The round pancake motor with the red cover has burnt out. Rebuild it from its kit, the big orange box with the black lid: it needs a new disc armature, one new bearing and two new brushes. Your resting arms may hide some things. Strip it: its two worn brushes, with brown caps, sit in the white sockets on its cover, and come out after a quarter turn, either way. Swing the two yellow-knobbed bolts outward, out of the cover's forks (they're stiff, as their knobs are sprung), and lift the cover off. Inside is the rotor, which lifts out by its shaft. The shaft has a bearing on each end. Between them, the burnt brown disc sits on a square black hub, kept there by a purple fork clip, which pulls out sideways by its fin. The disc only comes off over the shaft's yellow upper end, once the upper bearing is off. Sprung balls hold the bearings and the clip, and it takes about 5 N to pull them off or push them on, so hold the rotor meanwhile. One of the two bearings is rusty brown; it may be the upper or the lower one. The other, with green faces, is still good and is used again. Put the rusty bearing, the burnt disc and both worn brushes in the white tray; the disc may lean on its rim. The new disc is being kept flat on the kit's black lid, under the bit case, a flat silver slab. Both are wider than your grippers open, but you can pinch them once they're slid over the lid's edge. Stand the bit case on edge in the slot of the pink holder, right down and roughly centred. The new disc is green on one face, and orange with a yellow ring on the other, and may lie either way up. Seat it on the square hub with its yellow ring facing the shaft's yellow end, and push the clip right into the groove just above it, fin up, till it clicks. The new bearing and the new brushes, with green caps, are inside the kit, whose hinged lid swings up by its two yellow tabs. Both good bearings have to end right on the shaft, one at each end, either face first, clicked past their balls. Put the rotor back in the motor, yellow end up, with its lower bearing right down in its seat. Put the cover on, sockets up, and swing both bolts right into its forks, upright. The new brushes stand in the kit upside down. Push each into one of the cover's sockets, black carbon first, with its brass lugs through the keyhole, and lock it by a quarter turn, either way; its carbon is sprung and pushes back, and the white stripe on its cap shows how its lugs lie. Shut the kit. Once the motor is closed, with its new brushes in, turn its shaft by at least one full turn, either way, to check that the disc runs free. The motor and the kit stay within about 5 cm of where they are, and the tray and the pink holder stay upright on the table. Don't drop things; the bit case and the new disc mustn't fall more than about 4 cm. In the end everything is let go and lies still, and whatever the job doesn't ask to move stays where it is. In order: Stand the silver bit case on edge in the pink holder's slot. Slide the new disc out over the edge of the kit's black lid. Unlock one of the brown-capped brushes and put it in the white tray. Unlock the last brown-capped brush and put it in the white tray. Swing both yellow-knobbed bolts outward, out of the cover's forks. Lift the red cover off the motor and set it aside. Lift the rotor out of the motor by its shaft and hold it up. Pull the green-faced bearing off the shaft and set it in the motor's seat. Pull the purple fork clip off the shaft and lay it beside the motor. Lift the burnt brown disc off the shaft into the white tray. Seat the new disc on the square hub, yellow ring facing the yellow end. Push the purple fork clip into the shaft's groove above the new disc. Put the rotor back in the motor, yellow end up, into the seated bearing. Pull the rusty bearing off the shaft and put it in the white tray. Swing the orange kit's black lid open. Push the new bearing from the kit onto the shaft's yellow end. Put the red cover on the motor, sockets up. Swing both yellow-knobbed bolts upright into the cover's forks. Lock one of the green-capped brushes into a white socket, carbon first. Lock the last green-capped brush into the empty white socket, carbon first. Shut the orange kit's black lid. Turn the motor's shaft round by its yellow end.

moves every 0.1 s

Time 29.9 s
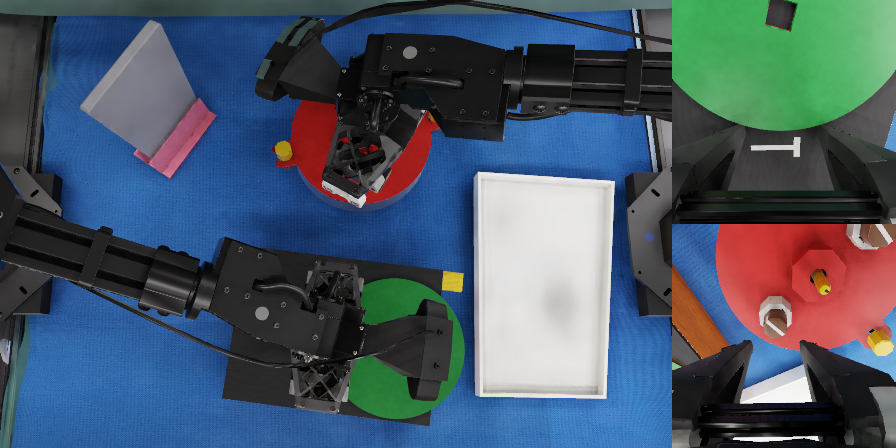C579 R512660302501600500550499586036 L496677252498600501487500401054

L507494503
L507494503
L500500500500500500500
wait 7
R499505500500500501500 L498487501
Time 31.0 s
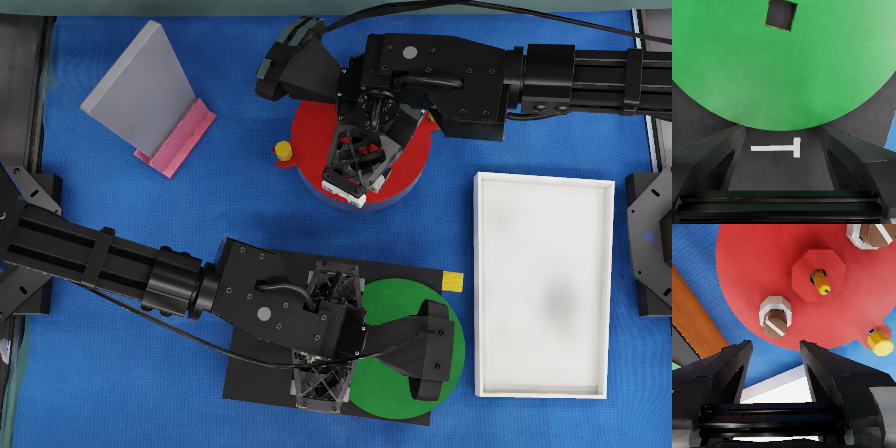C579 R512660302501600500550499586036 L496677252497600501487500401054

R499509500 L496477501
R500511500 L495471501
R500511500 L497466501
R501512500 L499466500499500496500
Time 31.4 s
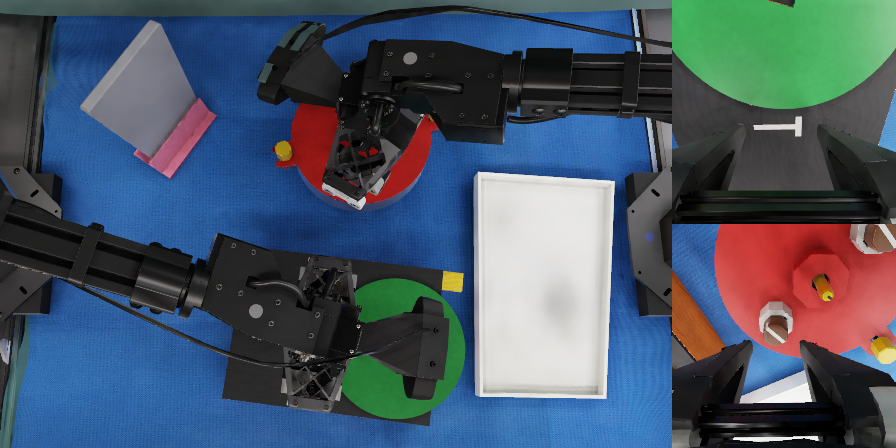C579 R512663302500600500550500586036 L493673253494600502487501401054

R501511500 L500469499499500496500
R500509500 L501472500499500496500
R500507499 L502476499499500497500
R500508499 L503479498499500497500
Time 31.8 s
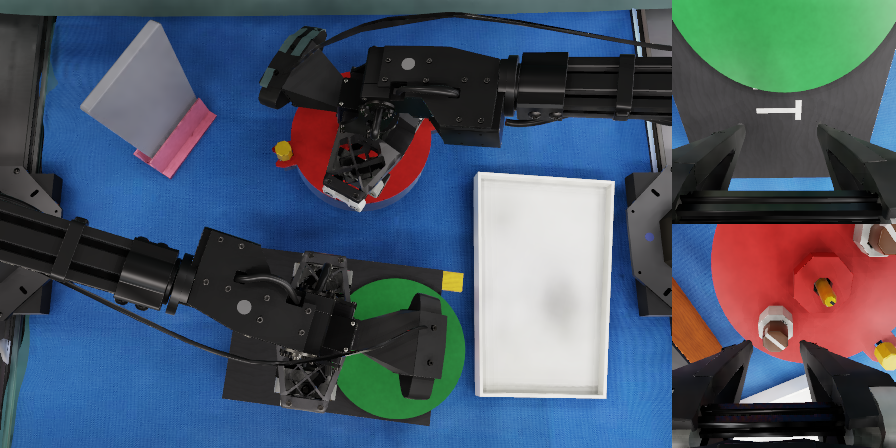C579 R512665302500600501550500586036 L492669254494600502487501401054

R500510500 L504482499499500497500
R500511500 L504483499499500496500
R501512499 L504484498499500496500
R501508500 L504483499499500496500
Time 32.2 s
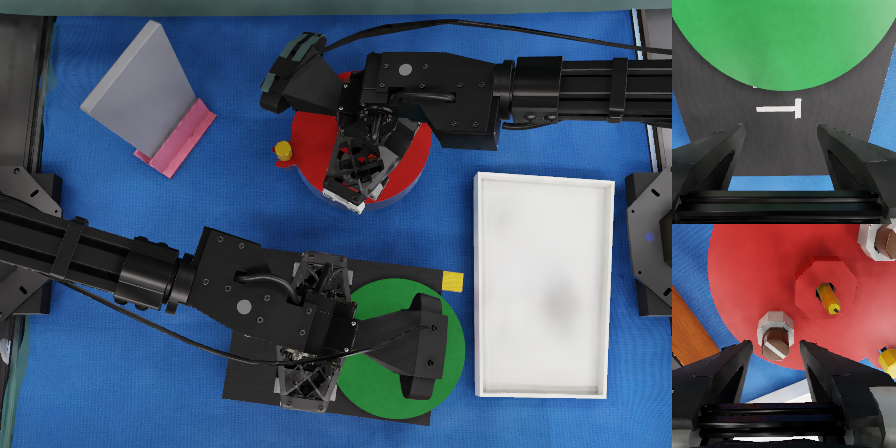C579 R512668302500600501550500586036 L492669254494600502487501401054

R501505500 L503485498499500496500
R501503500 L503488499499500497500
R501503500 L503492499
R501503499 L501496499
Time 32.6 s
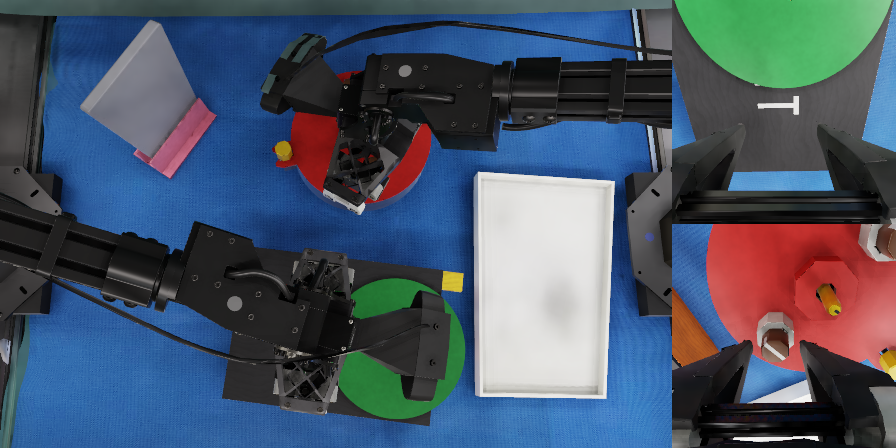C579 R512668302500600500550500586036 L493665253497600501487500401054

R500502499
R500503500
R500502499
hold
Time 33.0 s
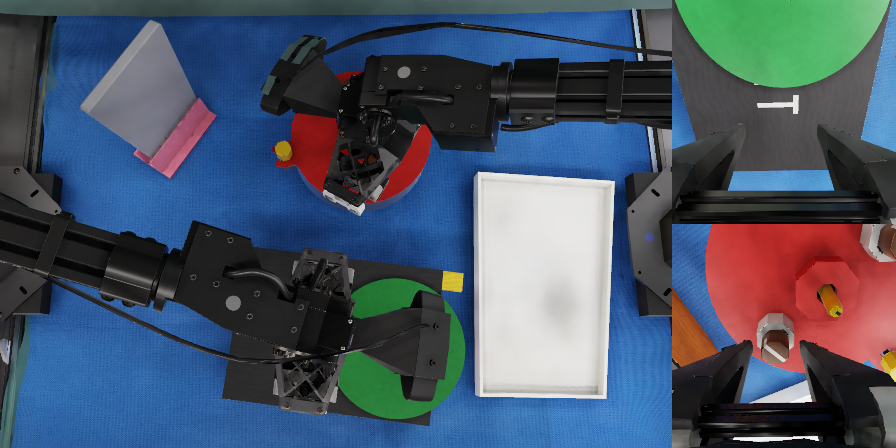C579 R512669302501600500550499586036 L493665253497600500487500401054

hold
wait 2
R500500500500500500464
R500500499500500500464
R499500500500500500478
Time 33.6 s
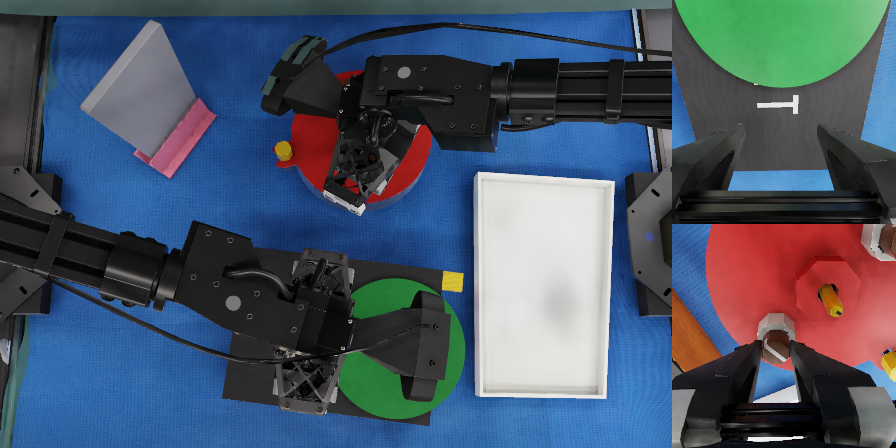C579 R512669302501600500550500586019 L493665253497600500486500401055

R499499500500500500481
R500500500500500500481
R500499500500500500481
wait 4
L487495520500496497495
L474492540500492494495
L468487555500488491492
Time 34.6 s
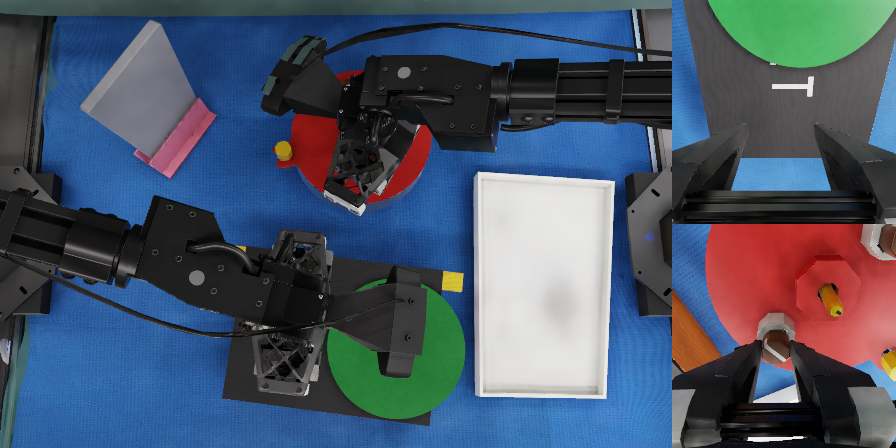C579 R512669302501600500550499586019 L488662260503600500491500400049

L466489561501486490495
L465490559501487489493
L463493556500487489495
L462494555501487489500
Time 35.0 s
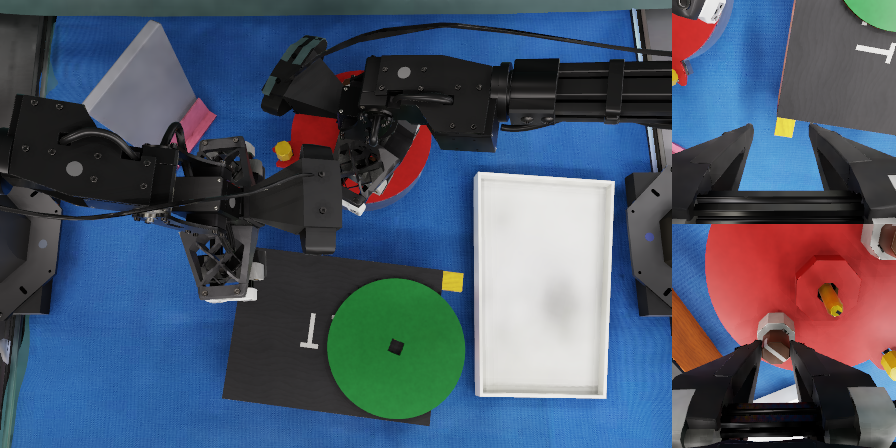C579 R512669302501600500550499586019 L476655281519598502507501400042

L461495556501486489500
L462497553501486489500
L463500551502486490500
R500500501500478500490 L479513536501490493500
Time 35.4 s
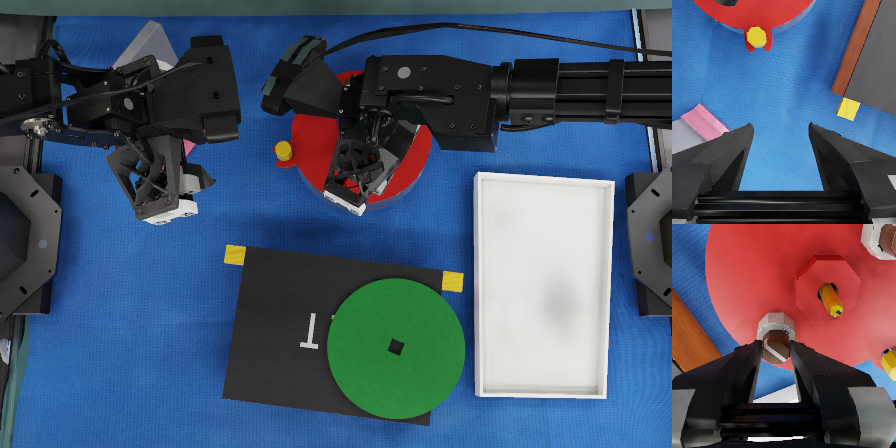C579 R512669302501600500546499589019 L464651300534594509523501403041

R499500501500455501490 L494527522500494497500
R499500500500443501490 L501527509
R499500500500441501490 L500520503499499503500
R500500500500441500490 L499516501499499504500
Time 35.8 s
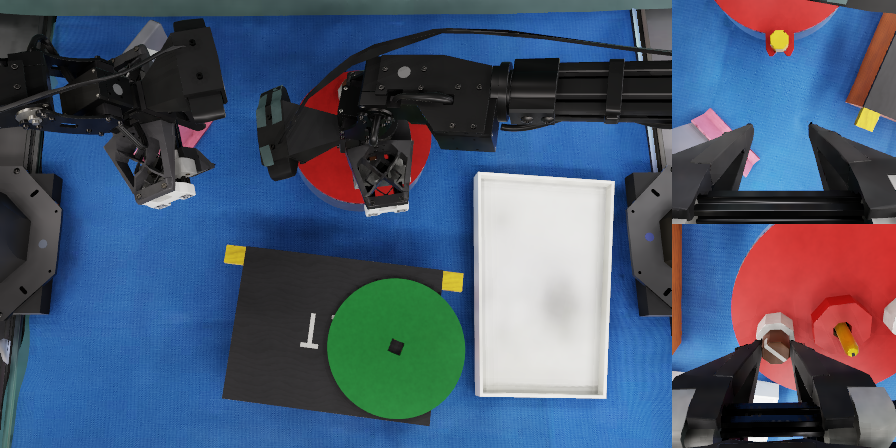C579 R512669304500600501477500597019 L464654303538592510525500403041

R499500500500441500490 L498515501499499504500
R499500500500441500490 L499515502499499504500
R499500500500441501490 L499514501498500504500
R499500500500463501490 L498510501499500503500
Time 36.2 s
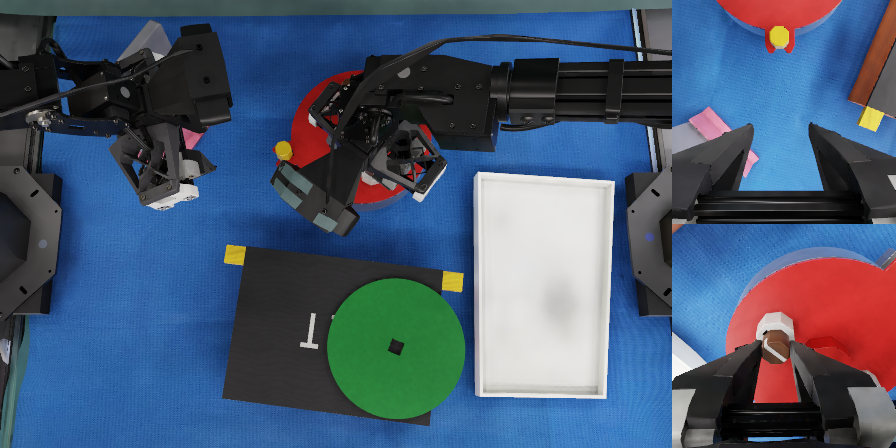C579 R511669305500600501418499557019 L464656303536593510525500403041

R499500500500486500490 L498506501
R499489500500497501490 L499503501
R498478500500499502490
R497472500
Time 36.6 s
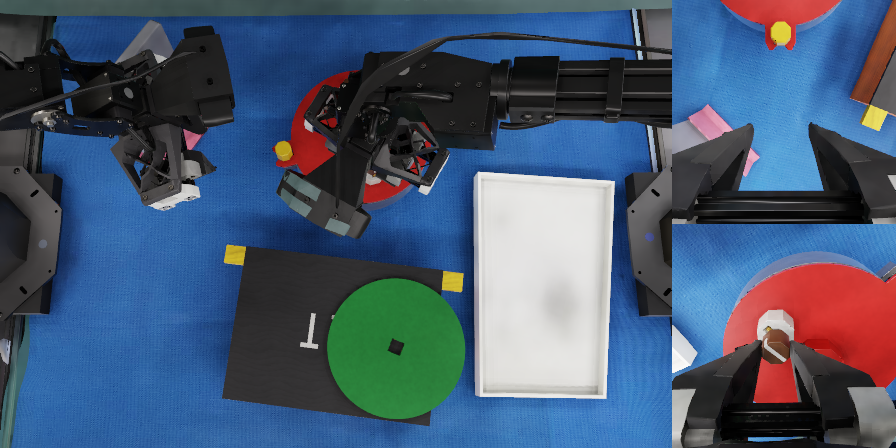C579 R511667305500600501414500551019 L463657303535593509526500403041

R498469500
R501465499
R504462499
R529475497500499501490
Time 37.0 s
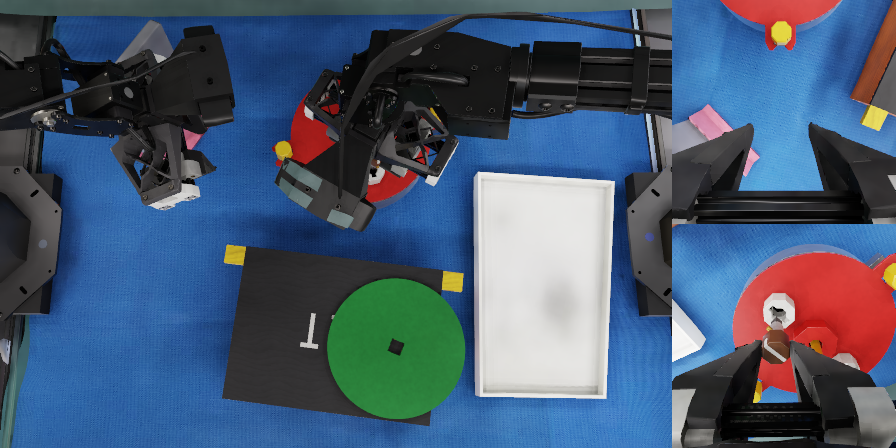C579 R512658305500600501414500551019 L463657303535593509526500403041

R553489493500498500490
R568504492
R571512492500499499490
R571518492
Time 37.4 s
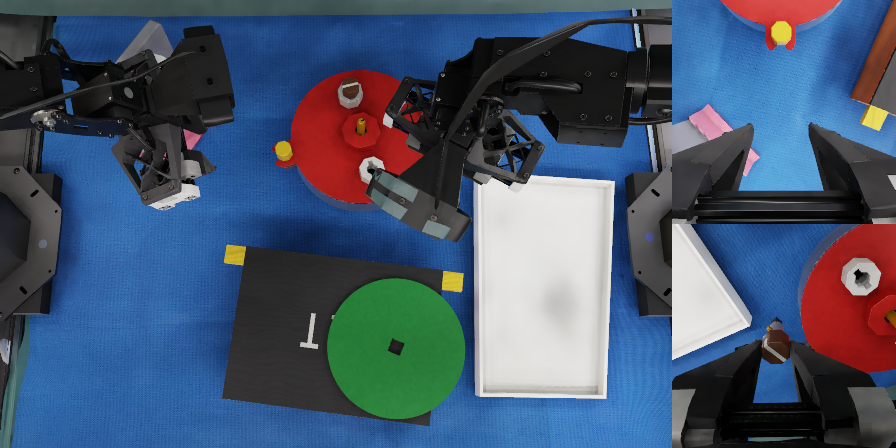C579 R534658302501600501413500549019 L463657303535593509526500403041

R570521491500498499490
R569523491
R569524491
R570526491500499500490
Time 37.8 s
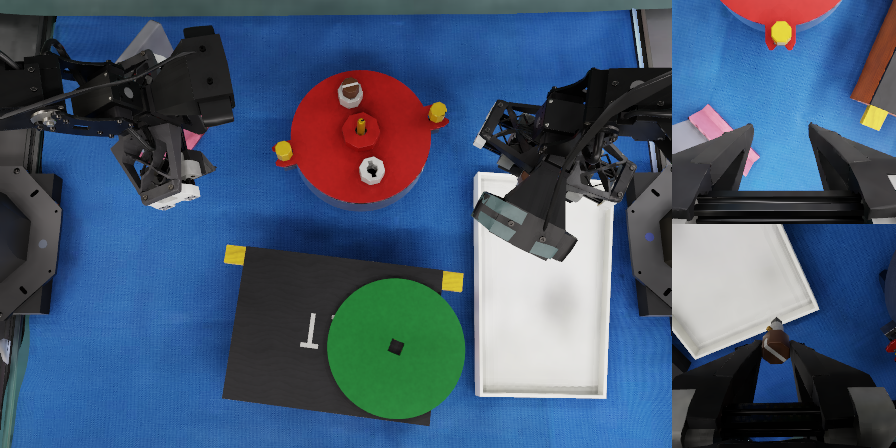C579 R558665299500600501412499548019 L463657303535593509526500403041

R569528491
R556531491
R543534493500499499490
R525532496
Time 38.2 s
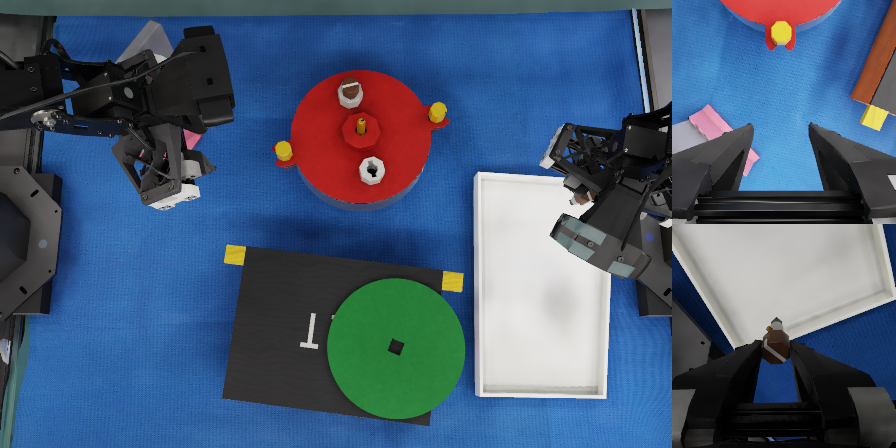C579 R575674297498600502412497547019 L463657303535593509526500403041

R513529498
R507520498
R506512498499500497490
R506507498499500497490
